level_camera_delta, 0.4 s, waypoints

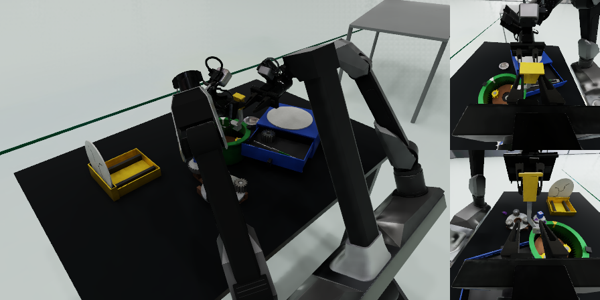R 80 478 888, -67 16 -72, -73 1 68, 33. L 40 438 848, 69 23 68, 71 -1 -71, 24. Camera 694, 0 59 81, 100 0 0

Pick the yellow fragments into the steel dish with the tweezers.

R529522481547488508501 L499497499501500500476
